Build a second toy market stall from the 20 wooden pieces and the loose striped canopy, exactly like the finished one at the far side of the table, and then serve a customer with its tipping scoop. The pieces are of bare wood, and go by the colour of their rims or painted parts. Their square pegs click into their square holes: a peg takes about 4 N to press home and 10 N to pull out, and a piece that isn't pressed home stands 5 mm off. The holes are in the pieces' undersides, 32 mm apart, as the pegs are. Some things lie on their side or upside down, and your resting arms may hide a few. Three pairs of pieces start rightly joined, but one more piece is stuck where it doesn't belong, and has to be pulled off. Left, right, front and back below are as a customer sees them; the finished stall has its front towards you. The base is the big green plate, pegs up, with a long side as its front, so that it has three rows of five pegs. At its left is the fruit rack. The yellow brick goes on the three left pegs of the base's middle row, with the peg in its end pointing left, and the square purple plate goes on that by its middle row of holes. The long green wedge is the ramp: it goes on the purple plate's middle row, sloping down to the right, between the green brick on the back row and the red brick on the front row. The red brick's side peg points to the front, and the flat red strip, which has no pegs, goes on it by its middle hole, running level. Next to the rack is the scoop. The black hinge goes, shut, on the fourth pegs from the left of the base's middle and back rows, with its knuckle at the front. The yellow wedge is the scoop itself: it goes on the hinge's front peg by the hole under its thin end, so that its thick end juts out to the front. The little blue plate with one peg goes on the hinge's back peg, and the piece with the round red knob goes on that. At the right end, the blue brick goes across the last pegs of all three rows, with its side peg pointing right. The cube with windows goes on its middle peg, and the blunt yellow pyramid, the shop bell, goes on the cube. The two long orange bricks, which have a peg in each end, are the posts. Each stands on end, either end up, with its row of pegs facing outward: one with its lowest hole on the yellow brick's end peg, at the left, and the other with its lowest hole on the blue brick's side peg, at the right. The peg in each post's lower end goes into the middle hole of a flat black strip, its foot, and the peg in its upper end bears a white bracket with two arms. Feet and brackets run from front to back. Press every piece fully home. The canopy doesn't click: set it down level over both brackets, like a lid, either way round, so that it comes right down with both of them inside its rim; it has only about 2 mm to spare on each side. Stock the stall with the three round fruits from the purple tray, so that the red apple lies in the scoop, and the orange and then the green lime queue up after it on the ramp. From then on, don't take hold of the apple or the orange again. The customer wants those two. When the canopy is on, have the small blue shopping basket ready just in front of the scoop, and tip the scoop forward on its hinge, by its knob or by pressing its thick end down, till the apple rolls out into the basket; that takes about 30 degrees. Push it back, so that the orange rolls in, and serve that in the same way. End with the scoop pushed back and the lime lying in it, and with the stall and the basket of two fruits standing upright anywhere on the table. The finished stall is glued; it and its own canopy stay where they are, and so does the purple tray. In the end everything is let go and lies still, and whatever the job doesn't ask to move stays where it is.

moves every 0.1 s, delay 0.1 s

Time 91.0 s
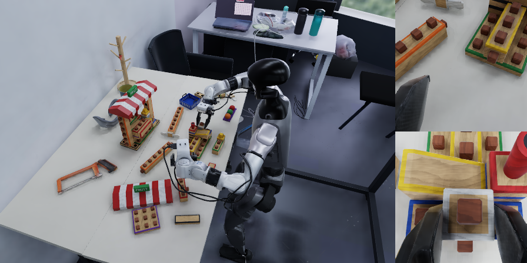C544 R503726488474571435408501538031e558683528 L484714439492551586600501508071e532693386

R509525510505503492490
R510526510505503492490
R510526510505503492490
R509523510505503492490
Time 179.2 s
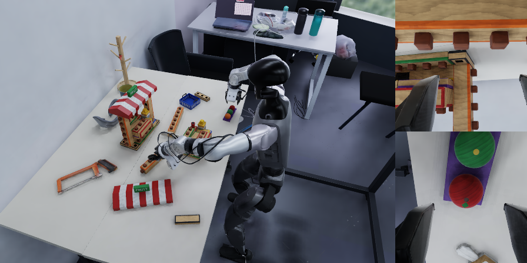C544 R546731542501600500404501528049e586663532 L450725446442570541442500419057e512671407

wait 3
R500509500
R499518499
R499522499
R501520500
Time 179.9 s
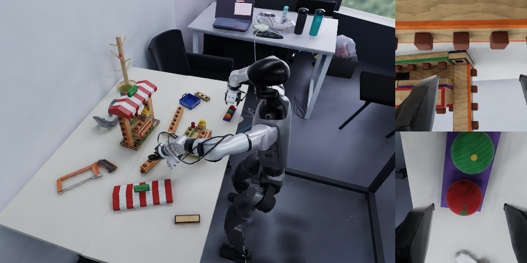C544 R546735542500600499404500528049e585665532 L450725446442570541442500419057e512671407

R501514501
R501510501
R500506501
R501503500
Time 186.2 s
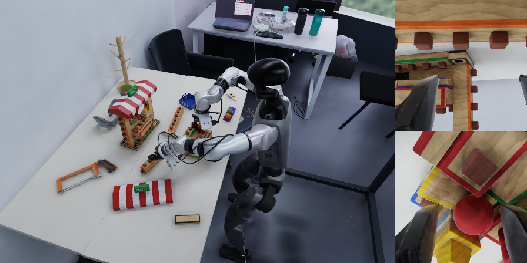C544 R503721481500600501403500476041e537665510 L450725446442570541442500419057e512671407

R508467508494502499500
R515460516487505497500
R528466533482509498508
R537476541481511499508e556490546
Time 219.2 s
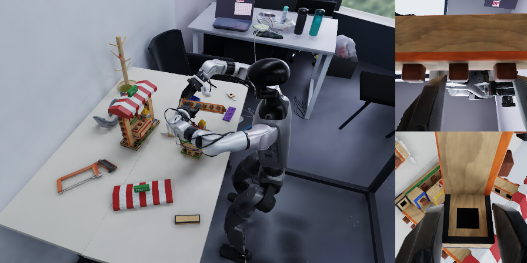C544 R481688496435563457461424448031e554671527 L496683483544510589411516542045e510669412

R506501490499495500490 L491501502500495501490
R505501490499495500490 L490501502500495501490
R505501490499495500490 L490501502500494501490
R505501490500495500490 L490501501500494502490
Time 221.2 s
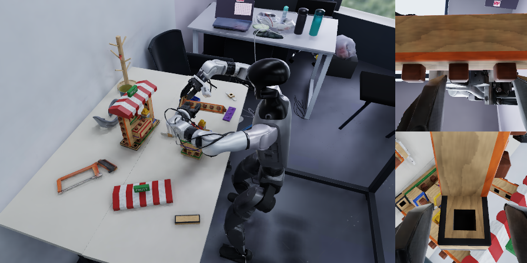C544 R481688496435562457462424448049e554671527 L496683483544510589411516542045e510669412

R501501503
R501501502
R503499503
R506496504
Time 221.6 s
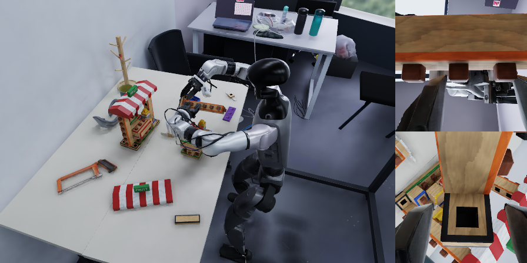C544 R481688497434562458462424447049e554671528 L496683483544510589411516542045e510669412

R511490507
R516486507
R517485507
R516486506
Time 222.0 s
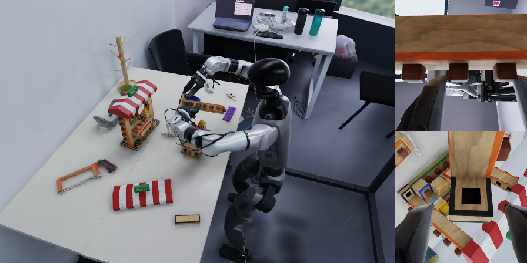C544 R485685500434563459461425447049e557670529 L496683483544510589411516542045e510669412

R510491502
R505496500
R502500497
R501500498
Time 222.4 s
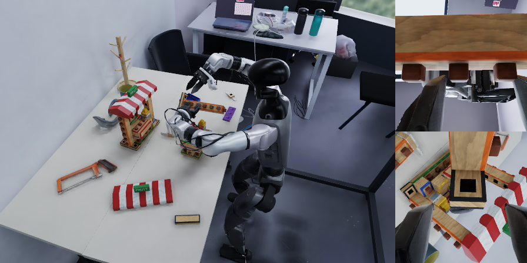C544 R488682502434563459461425447049e560668530 L496683483544510589411516542045e510669412

hold
hold
hold
R512504500493501497500
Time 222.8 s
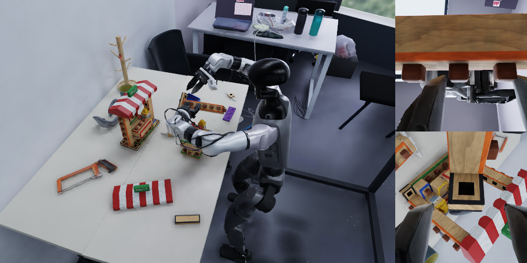C544 R488682501434563458462424447049e561668530 L496683483544510589411516542045e510669412

R525507499487502494500
R539519489474502490500
R545528477464502487500
R545538469458503485500 L496493488500496491490
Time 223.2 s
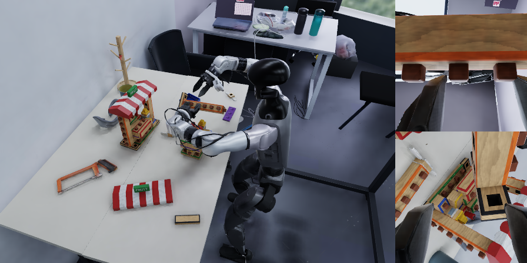C544 R498689502439561449451420465049e569670533 L496683483544510589411516542045e511669411

R541539464457503486500 L492485475501491483490
R538543463457504487500 L488480462502485471490
R538547465457504486500 L489480458503484464490
R535542470461504487500 L489489457503483460490
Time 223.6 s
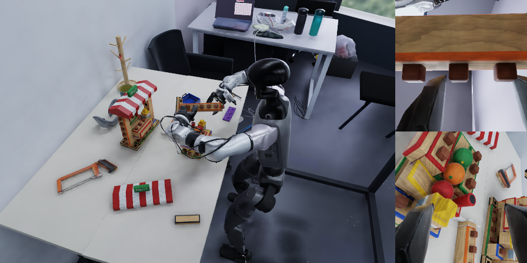C544 R513706491444540427434426510049e581675533 L491679473532502595411534529045e514667403

R533537475466503488500 L489496459503483459490
R521523486481501493500 L489509462503483459490
R511511492491499497500 L488520464503483459490
R505503497 L489536467503483459490
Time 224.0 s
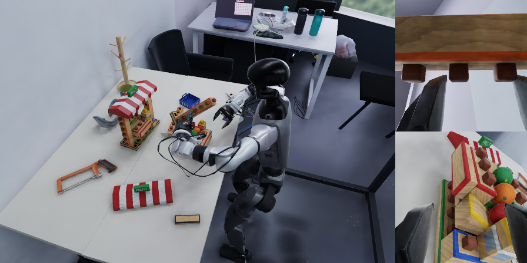C544 R522717484444519419427443537049e584686532 L487680458506491599431572511045e521667392

R505502497 L489546468503483459490
R505502497 L491558472502483461490
R504502497 L492565475502483464490
R504502497 L493568480501484469490
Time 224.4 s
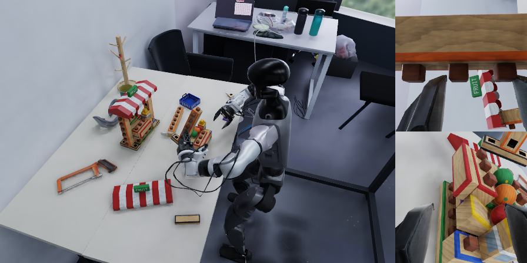C544 R522717484444518419427443537049e584686532 L484697447481493598470595501045e524671388

R503502498 L494567484501486473490
R502501498 L498550495500490482490e498529505
L502535504500494490490e501523503
L501514506501497497490
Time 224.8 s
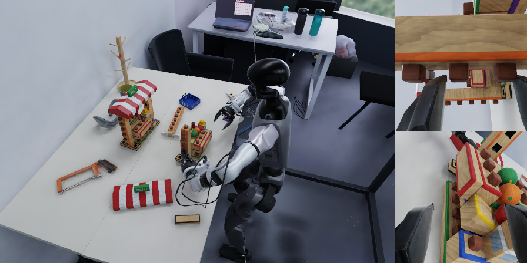C544 R523717483445518418426443537049e584686532 L483720443466502594499600498045e522680390

L500503505
hold
L501501498
L501502498
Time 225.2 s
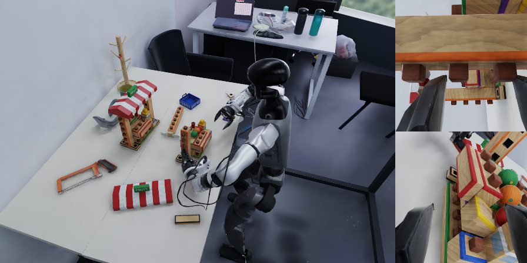C544 R523717483445518418426444537049e584686532 L483721445465501593499600498045e523683390

L501502498
L501501499
hold
hold
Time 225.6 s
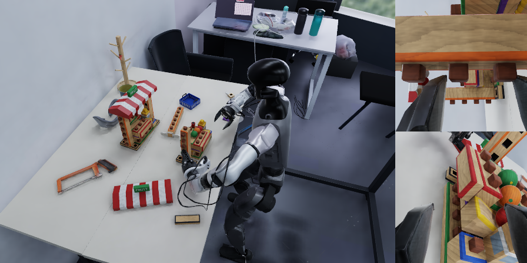C544 R523717483445518418426444537049e584686532 L483722445464502593500600498045e523683390

L502501501500499500490
L502503503500498500490
L502502503
L501502503
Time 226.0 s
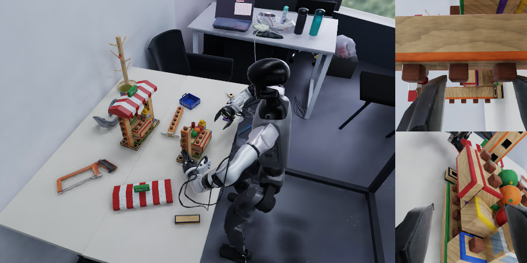C544 R523717483445518418426444537049e584686532 L484722445463501593500600499045e523683390

L501501502
hold
hold
hold
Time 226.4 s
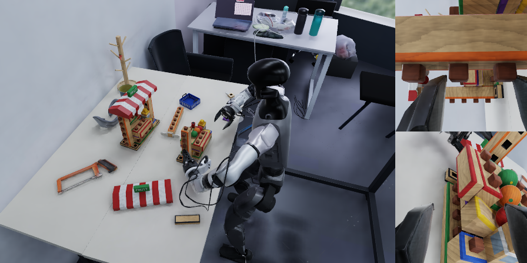C544 R523717483445518418426444537049e584686532 L484722446462501593500600499045e523683390

hold
L500501502500499500490
L501501502
L501501503
L502501503
L502501503
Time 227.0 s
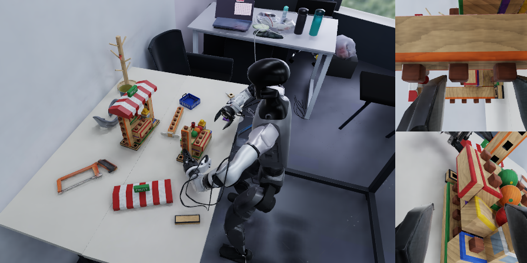C544 R523717483445518418426444537049e584686532 L484722446461500592500600499045e523683390

L502501504
L502501504
L502501504
L503501504
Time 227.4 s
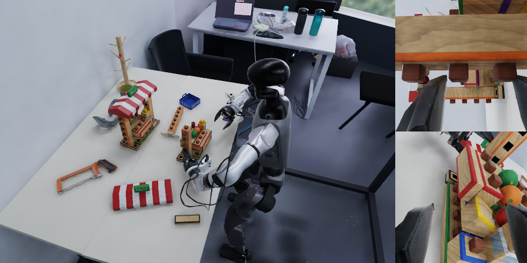C544 R523717483445518418426444537049e584686532 L484722447461501592500600499045e524683390

L503501504
L502501504
L502501503
L502501502
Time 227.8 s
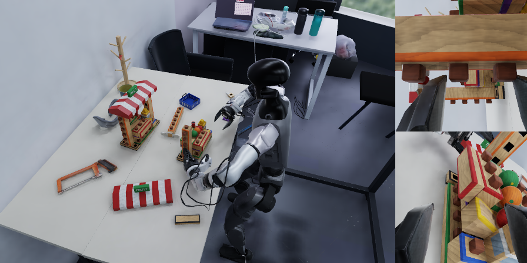C544 R523717483445518418426444537049e584686532 L484722447461501592499600499045e524683390

L502501502
L502501501
L501501501
hold
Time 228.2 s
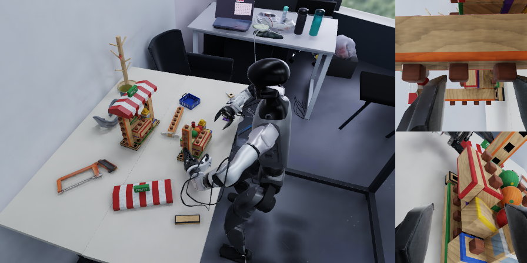C544 R523717483445518418426444537049e584686532 L485722448461500592500600499045e523683390

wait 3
L500500500500500500514
L500500499500500500513
L500500499500500500509
hold
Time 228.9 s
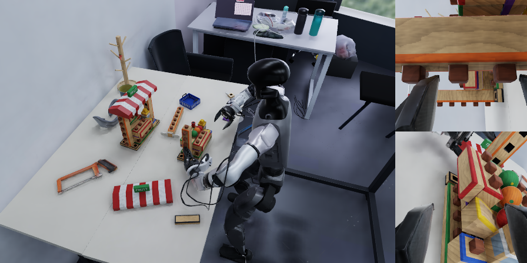C544 R523717483445518418426444537049e584686532 L485722448462501592500600500056e524683390

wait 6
R493497506509498502508 L503500490
R486494512518496505508 L507500481
R476490521530493509500 L500496477500491501500
R471489526537492511500 L492491480500482501500
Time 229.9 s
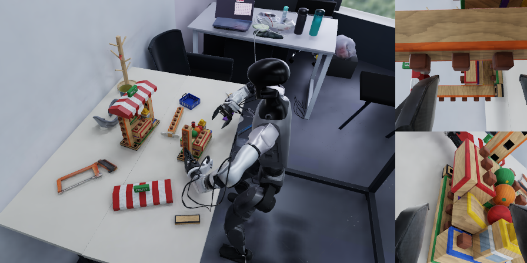C544 R520716485447527419427437526057e582683532 L486722444460501592500600499057e525682388

R468490530541492511500 L481483480503469502493
R467492533543493511500 L474478478504461503493
R466494534543493512500 L472477473505456503500
R466496535543493512500 L473477470506455503500
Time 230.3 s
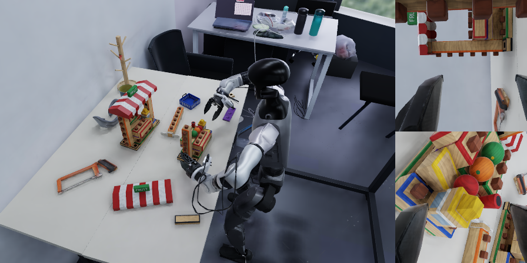C544 R509712493451555432437424483057e575678533 L480717436431497572497600501051e529679384

R465499536543493512500 L477480465508456502500
R465501538543493512500 L480483462510456501500
R465505538543492512500 L485486458513457500500
R465509539544493512500 L488488456515458499500e500522505
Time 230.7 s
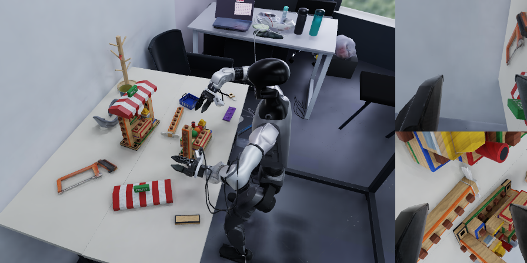C544 R498712503448575459453435440057e565677532 L471710424404490526492599508050e529681384

R463513539544493512500 L493491453518460499500e505524503
R461515539544493513500 L496490453522461500500
R461519539543492512500 L499489454524466501500
R461521539542493512500 L503495457525470500500
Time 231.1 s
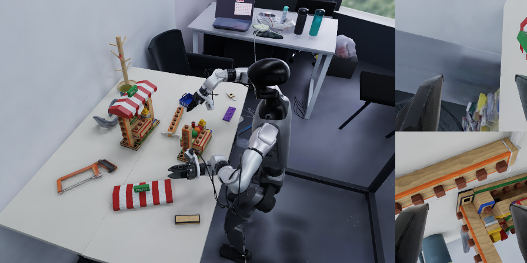C544 R486718513440580491470467410057e556678528 L470709408403493476487596524050e530689385

R466519533532495510500 L510501458529473499500e516513494
R471516526524497509500 L514506458534475498500e521512491
R482505518513499506500 L518508460539479498500
R489497512507500504500 L518506465542484500500
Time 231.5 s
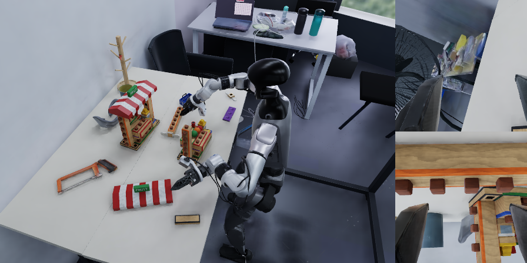C544 R476727521433573512479497402057e550681524 L475713392417512445480585548050e536692383

R494492508503501503500 L519510474542491499500
R494491505502501503500 L517510481542496499500
R494490503502501503500 L513510489541501500500
R495491503502501503500 L510509492540504500500e545492491
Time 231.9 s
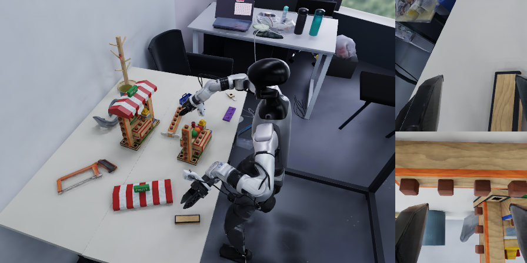C544 R475728523432572514479499402057e550682523 L485721380428546447478557579050e550686376

R496493503 L506508496536508500500
R497495502 L506509495532510499500
R498497501 L505510496525511498500
R499498501 L506511496521510497500
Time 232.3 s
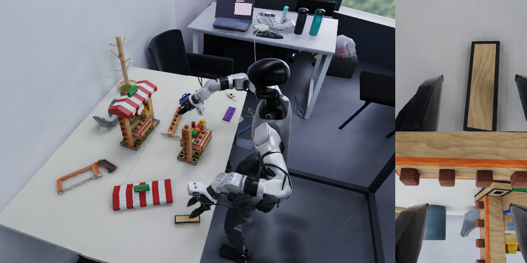C544 R474726524431571515479500402057e549682523 L489728378429566477486519597050e563684374

L502511497514508498500
L500513497510506498500
L500510497505503499500
L502505497
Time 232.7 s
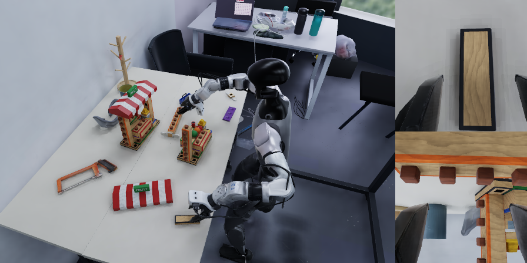C544 R474726524431570515479500402057e549682523 L490732378429571496495501600050e565684374

L502500498
L501499498
L501499498
L501499498
L500499499
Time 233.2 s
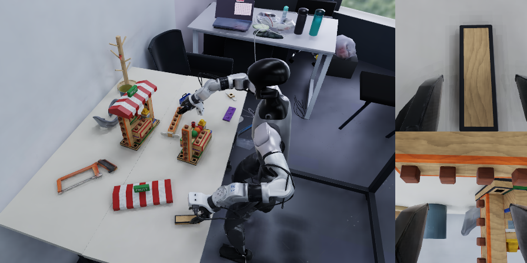C544 R474726524431570515479500402057e549682523 L490733378429571497496500600050e565684374

hold
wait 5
R497508501 L497508499
R493517501 L493516499
R492521502 L492521498
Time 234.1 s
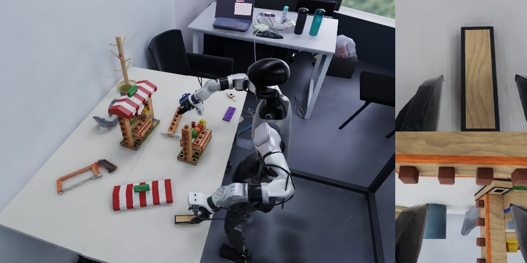C544 R473727524430570515479500402057e549682522 L489733378429570497496500600050e564684374

R494521504 L495521498
R497516504 L498516498
R499512503 L499512499
R500508501 L500507499
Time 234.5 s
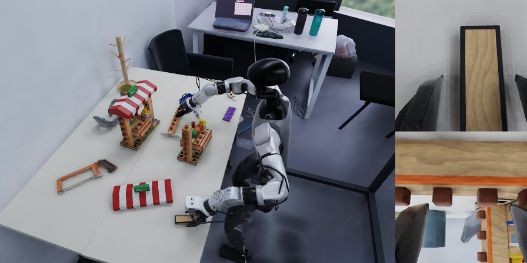C544 R471732524430570516478500402057e546684519 L487739377429570497495500600050e561688375

R501506500 L501504500
R501505500 L501502500
R501504499
R501504499501499498476 L500502500500501500469
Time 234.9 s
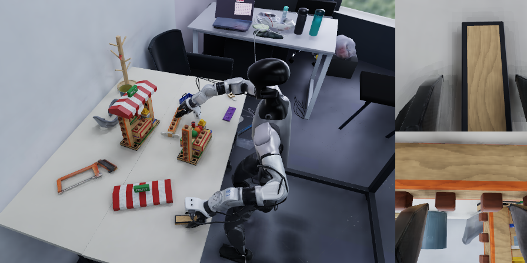C544 R470733525430570516478500402057e546685519 L487740377429570496495500600050e561688375

R501503498501499498476 L500502500500501500469
R501503499500499499487 L500501500500500500482
R502503499500499499489 L500501500500500500490
R502502500500500499489 L500501501500500500490
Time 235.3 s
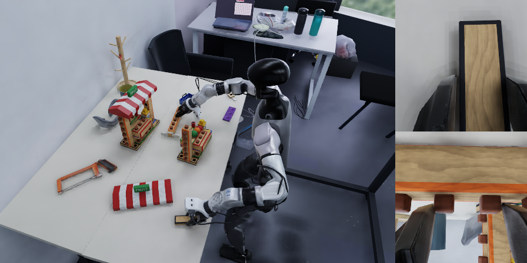C544 R470733525430570516478500402045e545685518 L487740377429570497496500600031e561688375

R502502500500500499489 L500501501500500500490
R502502500
R502502500
R501502500
R501502500
R501502500
R501502500
R501502500
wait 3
R501491499
